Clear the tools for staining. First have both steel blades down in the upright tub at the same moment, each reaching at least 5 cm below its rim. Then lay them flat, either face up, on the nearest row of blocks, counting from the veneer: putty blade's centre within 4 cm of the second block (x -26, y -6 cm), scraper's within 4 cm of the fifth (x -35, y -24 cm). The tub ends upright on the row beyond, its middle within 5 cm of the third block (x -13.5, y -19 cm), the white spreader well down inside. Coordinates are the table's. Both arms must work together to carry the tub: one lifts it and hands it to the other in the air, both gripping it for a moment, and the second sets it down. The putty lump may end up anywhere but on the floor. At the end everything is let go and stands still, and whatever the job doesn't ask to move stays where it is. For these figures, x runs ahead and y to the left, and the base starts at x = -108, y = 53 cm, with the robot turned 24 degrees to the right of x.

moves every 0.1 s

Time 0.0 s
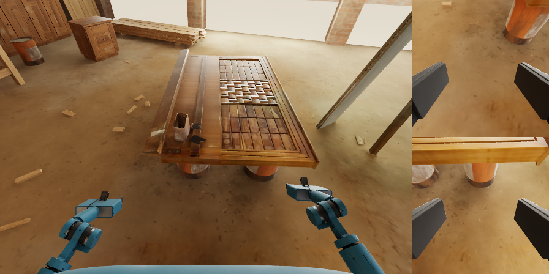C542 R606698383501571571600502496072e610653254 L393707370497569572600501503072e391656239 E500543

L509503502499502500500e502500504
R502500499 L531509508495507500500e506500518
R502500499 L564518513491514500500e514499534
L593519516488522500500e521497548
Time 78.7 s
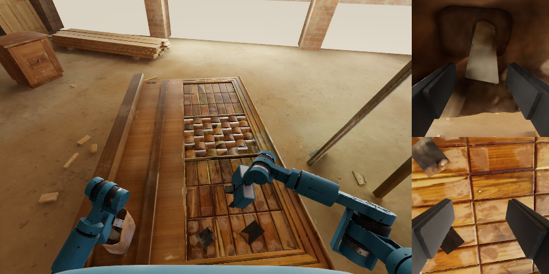C543 R527694359472596507501493600054e606624306 L409696326481598500497500400052e408656262 E500543

R495495505500504502495
R495493508500506503495
R497495506500504502500
R497495506500504502500e493506495 L500495500e492499504
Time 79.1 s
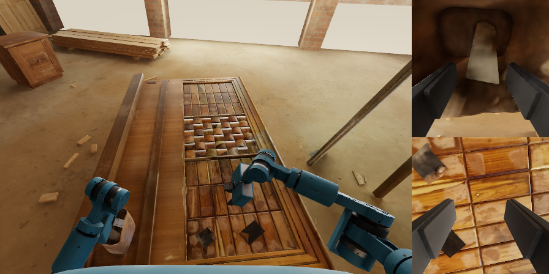C543 R526692361470595509507493599050e605625305 L409695326482598500497499400052e408656262 E500543

R495493509500506503500e491508494 L500489500e493498507
R493492508500506504500 L499487501
R494491509500506503500 L500487500
R497494507500504502500 L500491500
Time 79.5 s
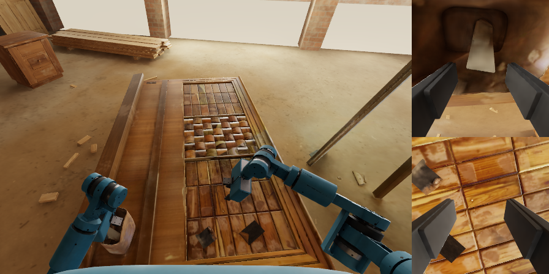C543 R524689364468594511516494599050e603626304 L409691326481598500497499400052e406655265 E500543

R496494507500504502495e489507494 L501491500500501498500
R495492509500506503495e486509493 L501489498500501497500
R492491508500507504500 L500487498500501496500
R495493508500506503500 L500489498500501496500
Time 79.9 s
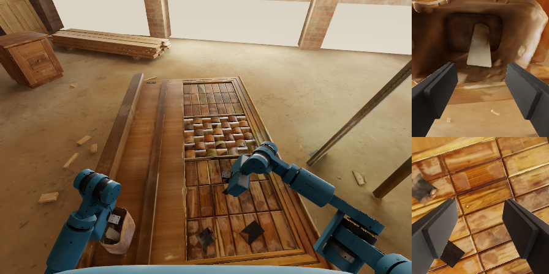C543 R522685368464592515525494597047e599628303 L409686325486599500495499400052e407655266 E500543

R496493509500505503500 L501491495499501491500
R495492510500506503500e485507494 L502493491499501486500
R497494507500505502500e483509492 L500495494500501490500
R493494505499504503500 L500495493499501490494
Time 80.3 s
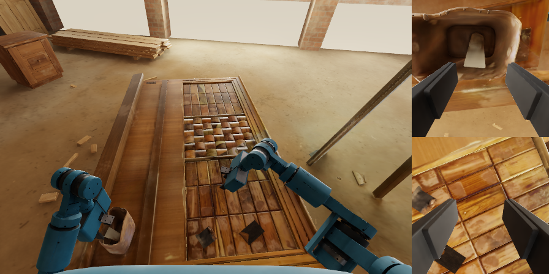C543 R520682372462591518533495594047e594630301 L409683322501600499492499400050e409654266 E500543

R494493508500505503500 L502493490498502486494
R496494507500505503500e489504495 L506495492499500488500
R496494507500505503500e485505494 L503494493499499488500
R493491509500506503500 L503492491499501485500
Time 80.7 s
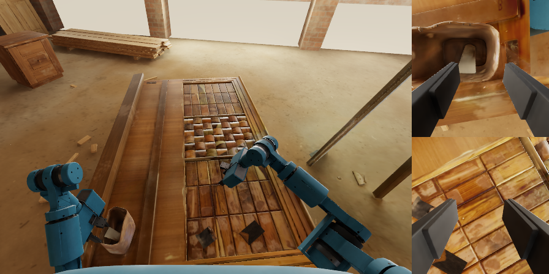C543 R519679376460589521540497591047e590631300 L410680318520598496490498401047e427649269 E500543

R495494506500504502500 L502493495500501489500
R496494507500504502495 L501494494499500489495
R496492509500506503495e485503496 L501493491499502486495
R496493507500505503500e483504494 L500494494499501490500
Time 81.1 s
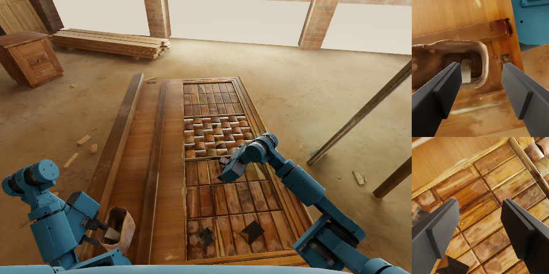C543 R517676379458588524547498588043e587631300 L411678315538593495488499401043e427647274 E500543

R493494506500505503500 L500494494499501490500
R495492509500506503500 L501493491499502486500e487499507
R498495506500503502500 L499495495499500491500e489500504
R499499502e490502496 L498499499
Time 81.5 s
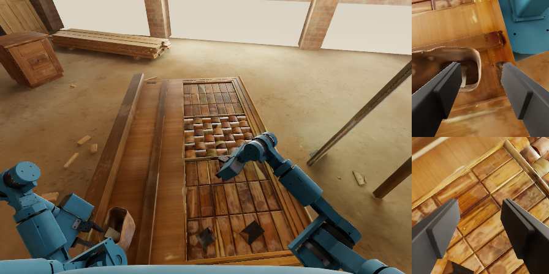C543 R516674381457586526552500585043e584631299 L411675312550587493486500401043e423646276 E500543

Re491503496
R497500498
hold
hold
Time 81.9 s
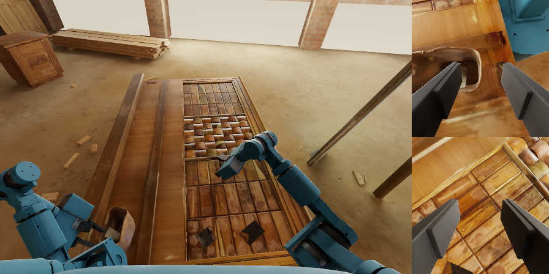C543 R516674382457586527552500585043e582631298 L411675312550586493486500401043e423646276 E500543

hold
hold
L501506501
L502512501500501500500
L502514500
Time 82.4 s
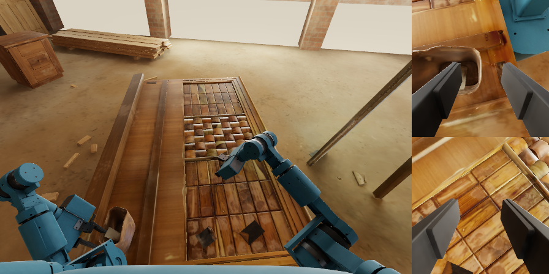C543 R516674382457586527552500585043e582631298 L411678312550586492486499401043e423647275 E500543

L501510500
L501510500
L502512500
L502514499500501500500e494507486
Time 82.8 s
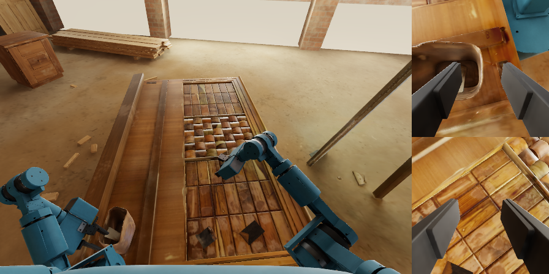C543 R516674382457586527552500585043e582631298 L412683312550586492485499401043e423648272 E500543

L502511499e492507487
L501512498
L503513500
L504514499
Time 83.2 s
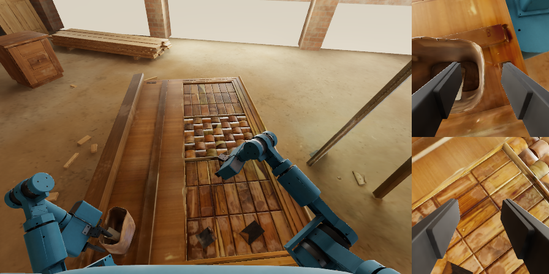C543 R516674382457586527552500585043e582631298 L413688312550586492485500401043e421651267 E500543

L503511499
L502511499e492506488
L503512500e490507486
L501513498
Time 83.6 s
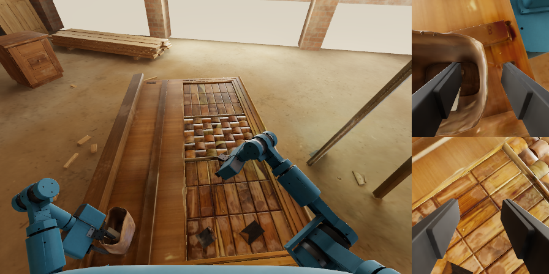C543 R516674382457586527552500585043e582631298 L415693312550586492485500401043e419653263 E500543

L501508499
L501503499500500500460
L501501500500500500460
L500500500500501500470e492503495
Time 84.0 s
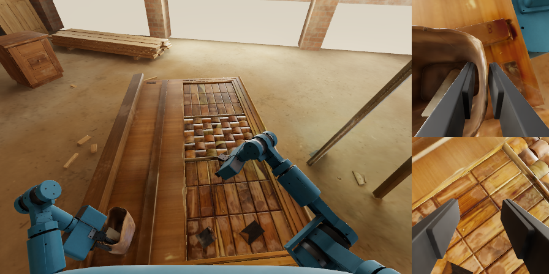C543 R516674382457586527552500585043e582631298 L415694312550586492485500401010e419653262 E500543

L500500500500501500486e492503495
L499501499
hold
L500494500501499500500
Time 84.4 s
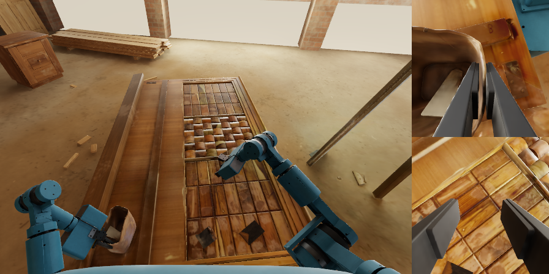C543 R516674382457586527552500585043e582631298 L415694313550586492484500401005e417654261 E500543

L500488500
L499486500502500500496
L500488501e493502499
L500488501502501500496e491502498
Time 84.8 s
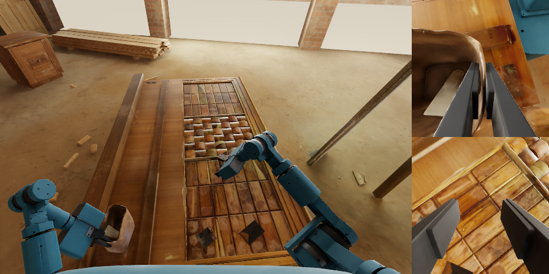C543 R516674382457586527552500585043e582631298 L415689312550586494486501401005e417653262 E500543

L499487500503502500496
L500486500503501500496
L500490501
L500496501
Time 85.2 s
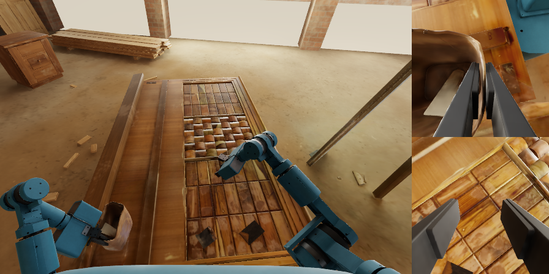C543 R516674382457586527552500585043e582631298 L415685312550587496485504401005e416653262 E500543

Le494502497
Le494502496
hold
hold
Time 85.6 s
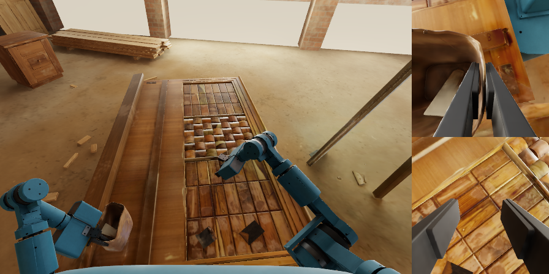C543 R516674382457586527552500585043e582631298 L415685312550586495485503401005e416654262 E500543

hold
hold
hold
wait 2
L503500507e499499503
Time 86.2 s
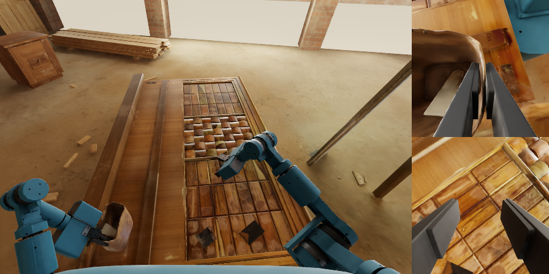C543 R516674382457586527552500585043e582631298 L415685312550586495485503401005e415653263 E500543

L510498524501501500496e494497512
L519495546503503500496e488494523
L529493561503503501496e484490534
L538491568502503502496e481485541
